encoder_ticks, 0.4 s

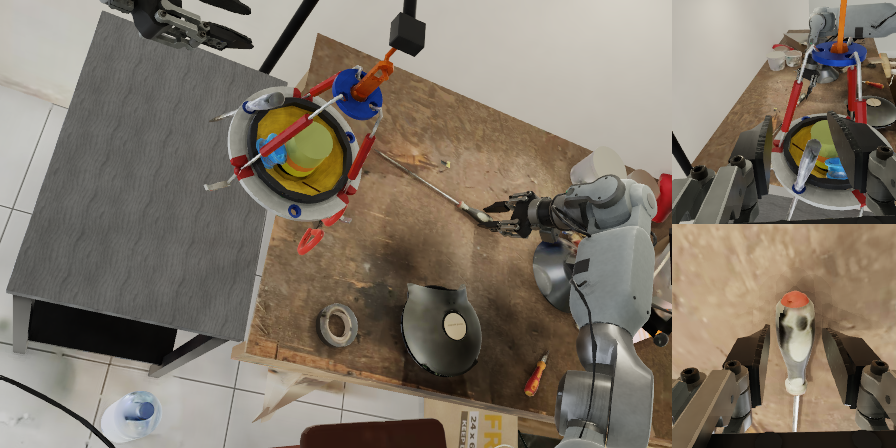R joints -6 49 0 34 150 -6 77, 628 -497 19, 22 21 -95, -95 27 -16, 37. L joints -28 -19 58 -92 -77 9 56, 518 140 411, 25 -92 -29, -97 -25 -1, 36. Camera 82 235 926, 40 -37 -84, 11 -89 44
1976,2609,2050,2434,3756,1984,2919,37,1731,1837,2707,996,1171,2150,2688,36

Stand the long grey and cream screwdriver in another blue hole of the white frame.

1975,2614,2049,2425,3754,1980,2911,0,1731,1837,2707,996,1171,2150,2688,36
